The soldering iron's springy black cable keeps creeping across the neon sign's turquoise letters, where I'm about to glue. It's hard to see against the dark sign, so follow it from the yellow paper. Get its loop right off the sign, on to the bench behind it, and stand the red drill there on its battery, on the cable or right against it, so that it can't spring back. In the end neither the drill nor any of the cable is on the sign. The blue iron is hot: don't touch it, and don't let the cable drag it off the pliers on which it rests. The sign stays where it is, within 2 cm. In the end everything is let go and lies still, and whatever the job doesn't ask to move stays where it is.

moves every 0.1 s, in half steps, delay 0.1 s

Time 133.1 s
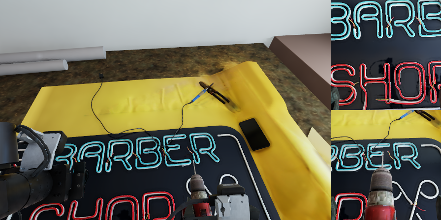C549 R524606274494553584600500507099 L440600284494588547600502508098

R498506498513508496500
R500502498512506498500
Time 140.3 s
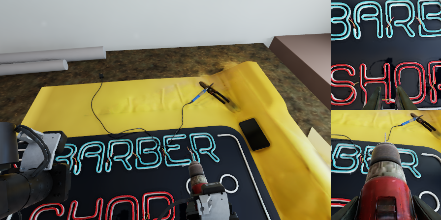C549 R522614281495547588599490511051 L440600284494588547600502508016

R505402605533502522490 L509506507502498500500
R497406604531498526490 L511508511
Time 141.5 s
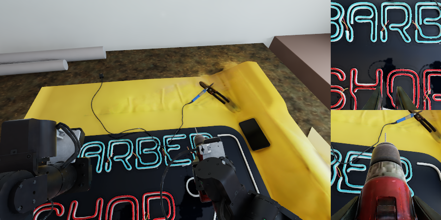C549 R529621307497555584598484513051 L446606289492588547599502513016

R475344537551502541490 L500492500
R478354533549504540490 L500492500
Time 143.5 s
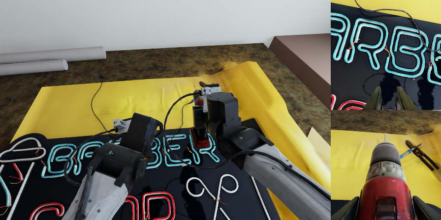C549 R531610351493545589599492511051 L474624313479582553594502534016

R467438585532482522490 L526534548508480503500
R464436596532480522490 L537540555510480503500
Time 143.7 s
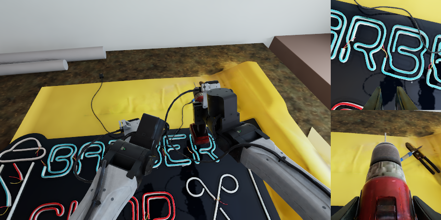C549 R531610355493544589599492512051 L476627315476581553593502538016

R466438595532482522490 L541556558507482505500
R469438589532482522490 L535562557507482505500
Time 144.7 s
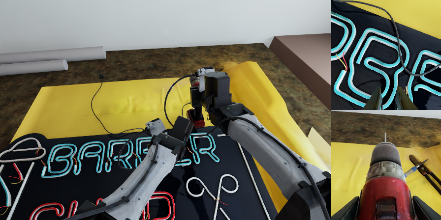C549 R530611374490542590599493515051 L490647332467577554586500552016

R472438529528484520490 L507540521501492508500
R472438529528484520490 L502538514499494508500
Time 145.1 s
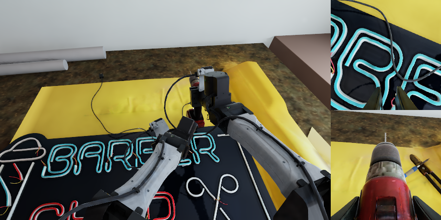C549 R530611375489543590599494515051 L493651335466576555584499554016

R474434527530484520490 L499526512497496506500
R474434527530484520490 L499532508497496508500
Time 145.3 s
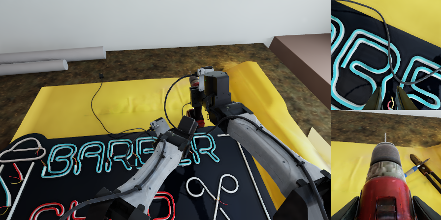C549 R530611375489543590599494515051 L493651337466576555584498555016

R474436527530486520490 L499534506497496508500
R473434525530488518490 L498528504497496508500
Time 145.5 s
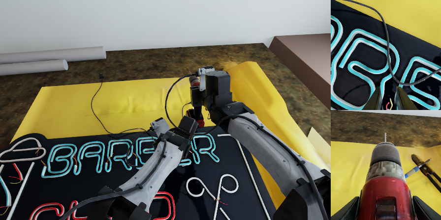C549 R530612375487543589598495517051 L494653337465576555583498555016

R473430523530490518490 L496522501495498507500
R478430517528492516490 L492516501495498507500
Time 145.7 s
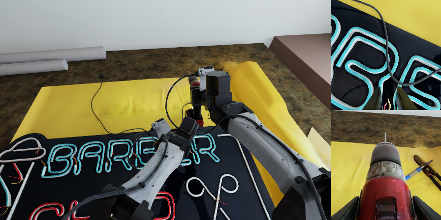C549 R530612376485543589598496519051 L494654338465576555583498556016

R484432516527496513490 L492516501495498507500
R490438515525498511490 L490520499495498509500
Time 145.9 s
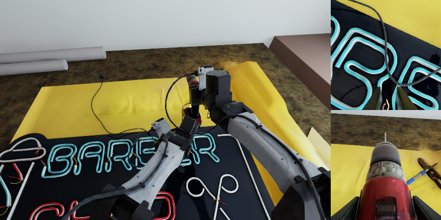C549 R528611377481541589598498521051 L495653338465575556583497556016

R494446513523502509490 L490522499495498509500
R497452512521502507490 L490520497493498507500
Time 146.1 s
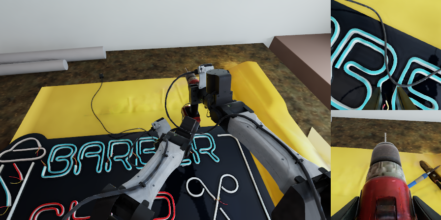C549 R527609377480539590598499522051 L494654338464575556583498556016

R497454512521502507490 L492512497495500505500
R499454512521502507490 L494502497
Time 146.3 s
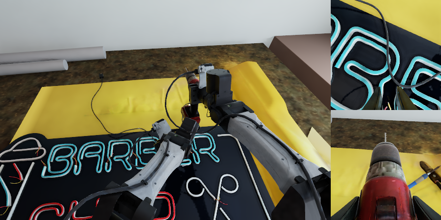C549 R527609377480539590598499522051 L494656338463575554583500556016

R499454512521502507490 L496498498
R499454512522502505490 L496498498
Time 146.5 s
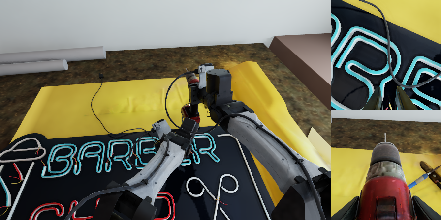C549 R527609377480539590598500522051 L494656338462575554583501556016

R499454512522502505490
R499456512520502504490
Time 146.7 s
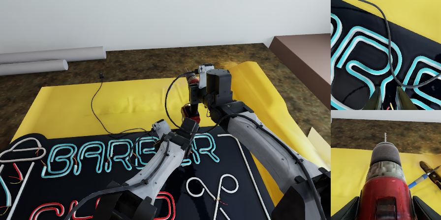C549 R528609377481539590598499521051 L494656338462575554583501556016

R499456512520500504490
R499456512519500506490
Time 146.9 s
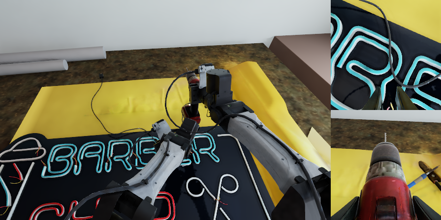C549 R528609377481539590598499521051 L494656338462575554583501556016

R497456512519500506490
R495456511519500506490
R495456511519500506490 L497522512
R497456512519500506490 L493542521
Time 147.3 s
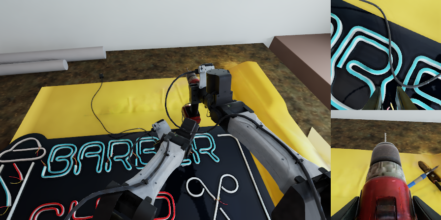C549 R528609377481539590598499521051 L494656338462575554583501556016

R497456512519500506490 L493544521
R497456512519500506490 L491556523
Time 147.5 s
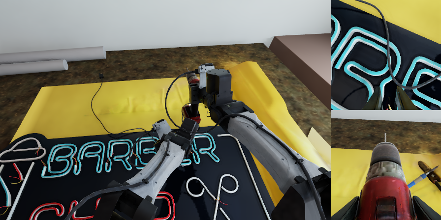C549 R528609377481539590598499521051 L494657339462575554583501556016

R497456512519500506490 L491554523
R497456512519500506490 L493552521
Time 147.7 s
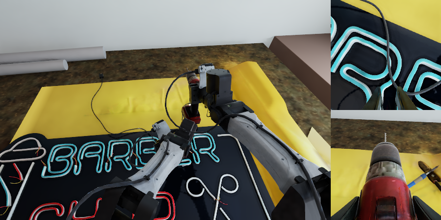C549 R528609377481539590598499521051 L493660340462575554583502556016

R497456512519500506490 L494550517
R497456512519500506490 L494544515
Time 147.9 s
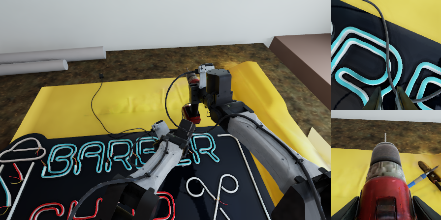C549 R528609377481539590598499521051 L492663342461575554583502556016

R497456512519500506490 L495540511
R497456512519500506490 L497534508
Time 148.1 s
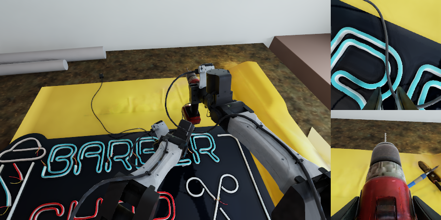C549 R528609377481539590598499521051 L492664343461574555583502556016

R497456512519500506490 L497536506
R495456511519500506490 L497538508
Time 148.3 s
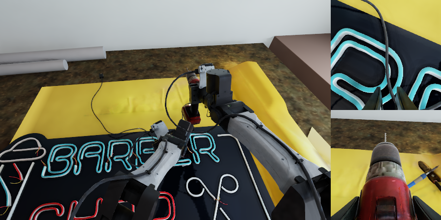C549 R528609377481539590598499521051 L491665344461574555583502556016

R495456511519500506490 L495540507
R497456512519500506490 L495540507
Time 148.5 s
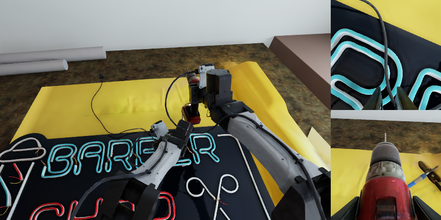C549 R528609377481539590598499521051 L491666344461574555583502556016

R497456512519500506490 L498534504
R497456512519500506490 L502530502
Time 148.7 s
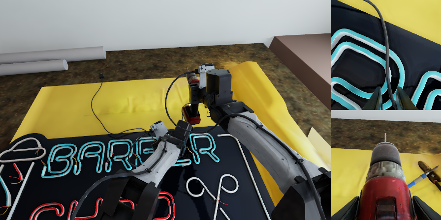C549 R528609377481539590598499521051 L490667345461574555583502556016

R497456512519500506490 L502526500
R497456512519500506490 L502526498
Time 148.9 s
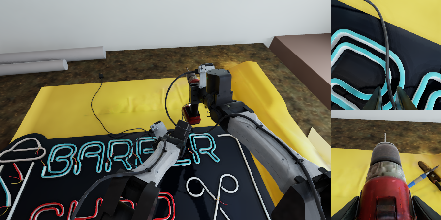C549 R528609377481539590598499521051 L490667345461574555583502556016

R497456512519500506490 L502526498
R497456512519500506490 L502526498
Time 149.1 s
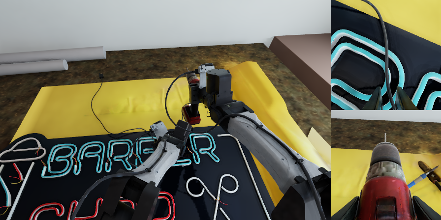C549 R528609377481539590598499521051 L490668345461574555583502556016

R497456512519500506490 L502524498
R495456511519500506490 L500516498
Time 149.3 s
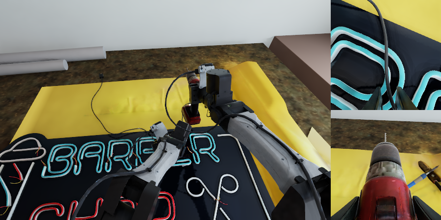C549 R528609377481539590598499520051 L490669345462575555583502556016

R495456511519500506490 L500506500
R497456512520500504490
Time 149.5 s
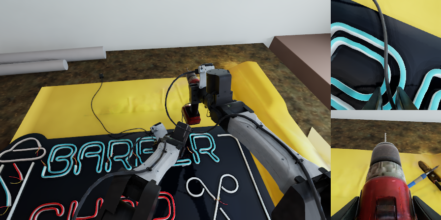C549 R528609377481539590598499520051 L490671345462575554583501556016

R497456512520500504490
R497456512520500504490 L500502500500500500485
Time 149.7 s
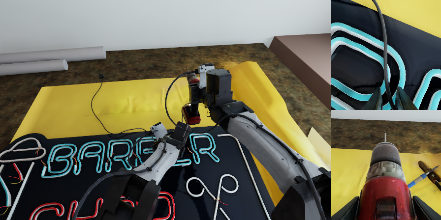C549 R528609377481539590598499520051 L490671345462575554583501556016

R497456512520500504490 L500500500500500500485
R499456512520500504490
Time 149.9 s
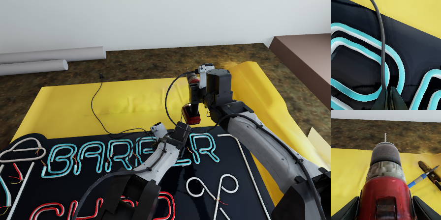C549 R528609377481539590598499520051 L491670345463575555583501556003

R499456512520500504490
R497456512520500504490 L499502496
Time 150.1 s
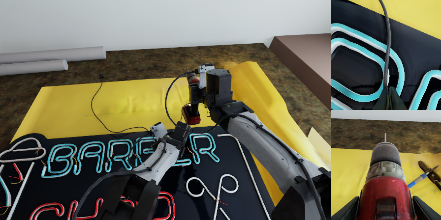C549 R528609377481539590598499520051 L491670345463575555583501556003

R497456512519500506490
R497454512521500507490
R496454514521500507490
R495452511521500507490
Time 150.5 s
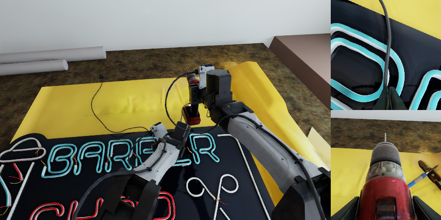C549 R528610377482539590598499520051 L491670345463575555583501556003

R496450514521500507490
R496448514521500507490
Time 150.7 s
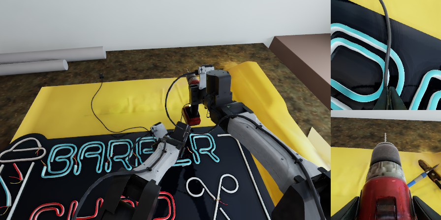C549 R528610377482539590598499520051 L491671345463575555583501556002

R496448514521500507490
R494448513521498507490
R496448514521500507490
R494448513521498507490 L500492500
R494448513521498507490 L501484504502500502499
R492450513521498507490 L505466511505502505499
R488450515521498507490 L510448519509504507499
R482452516521498507490 L505436537513510510499
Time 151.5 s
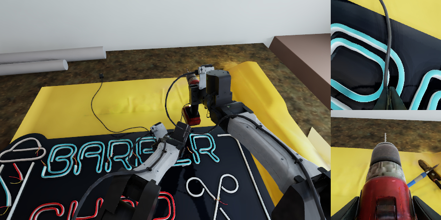C549 R528610377482539590598499520051 L490670345463575555583501555002

R478452517521498507490 L501426557519514510499
R469454522521496507490 L492430580523520509499
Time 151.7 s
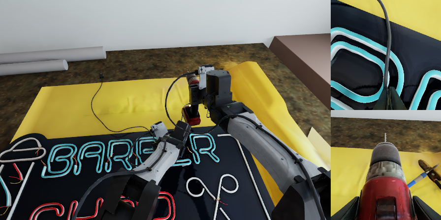C549 R528610377482539590598499520051 L491669346462574555585504553002

R459456525521496507490 L486434597528524505499
R444458529521494507490 L478440610530528504499
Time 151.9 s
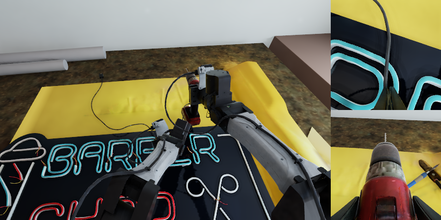C549 R527610377481539590598499521051 L490667349463572558587506548002

R435464534519494506490 L482448615530532502499
R431482540517494506490 L488454615530538502499
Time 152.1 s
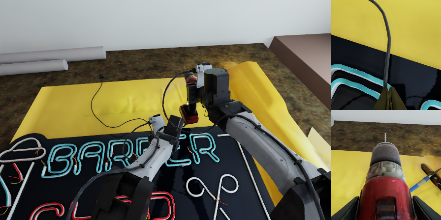C549 R524606377479536591597499522051 L485665355465570562590506544002

R428510545511494505490 L492458614530542500499
R430538548506494503490 L490454614531546498499
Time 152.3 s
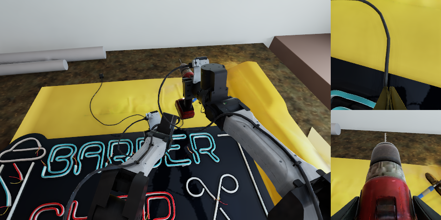C549 R520600377477531592597500525051 L482666361469568566593506537002

R431554550 L488450613531548496499
R431556550500496500490 L486446613533550496499
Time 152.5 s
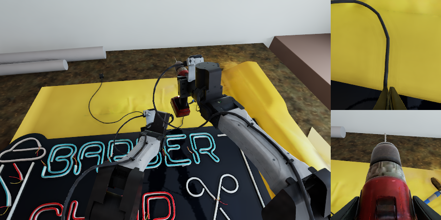C549 R515600378474530592596500527051 L479667367475567570596505529002

R432548546 L488446609533552496499
R434536542504496502490 L489448603533552496499
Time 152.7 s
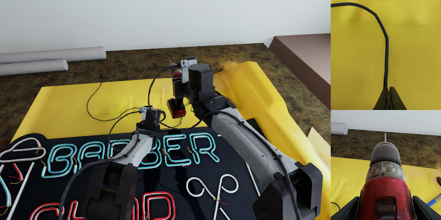C549 R510604380473532591596499528051 L475667373483565574598504519002

R436526540505496505490 L492452600531552496499
R443520539507496505490 L490454594529552494499
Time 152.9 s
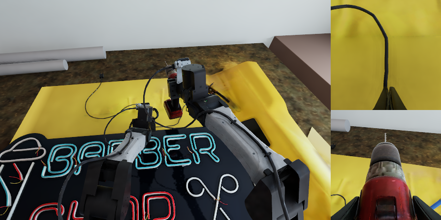C549 R506605381472534590595499530051 L472668378491563577600503509002

R449522538507498505490 L493454586529550494499
R462524533505500505490 L502454565527540495499
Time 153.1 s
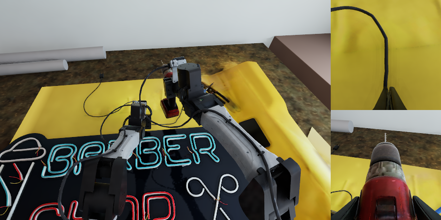C549 R502605383470533590595499532051 L469669384500561579600501499002

R468530530 L507460553523532497499
R472534529 L512464548523526497499
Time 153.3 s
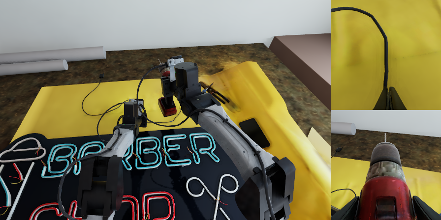C549 R500604383469532590595499532051 L466670387506560580600500492002

R474536529504502502490 L512466550521524497499
R476534529 L511468540518518498499
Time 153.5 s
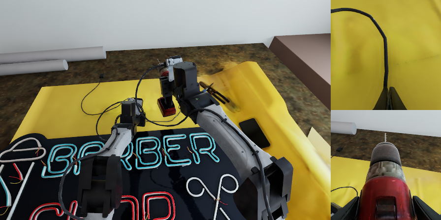C549 R499604383469532590595499533051 L466670390511558580599500487002

R478532528 L508470533516514498499
R478528528503500504490 L502470529516510498499
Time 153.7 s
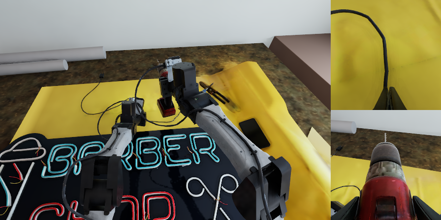C549 R499605384470533589595499533051 L467671391514558580599500483002

R480524528505502505490 L502470531516508498499
R478524528505502505490 L502472531516506498499
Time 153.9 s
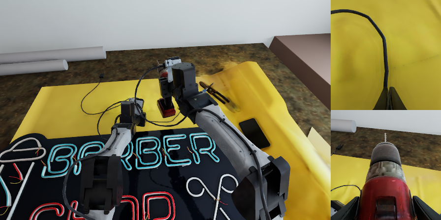C549 R499606384470533589595499533051 L466672391515558580598499482002

R478524528505500505490 L504472531516504498499
R479524524505500505490 L502474529516504498499
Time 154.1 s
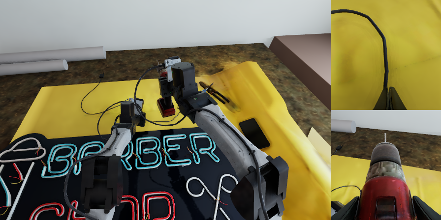C549 R498606384470533589595499532051 L466673392515558580598499482002

R483520520505500505490 L503474525514504498499
R484514518505500505490 L503474523514504498499
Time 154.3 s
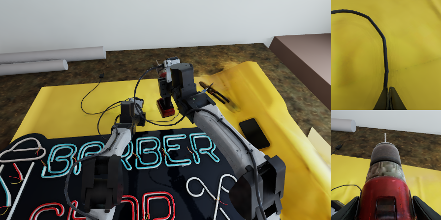C549 R498607385470534589595499533051 L466673393515557581598499482002

R484512518507500505490 L503474523514504498499
R486510518507500505490 L503472523514504498499
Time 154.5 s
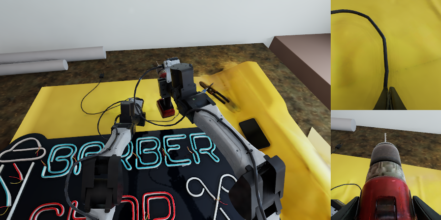C549 R498607385470534589595499533051 L466673393516557581598499481002

R486508518507500505490 L503472523514504500499
R488500517509500507490 L503474521514504500499
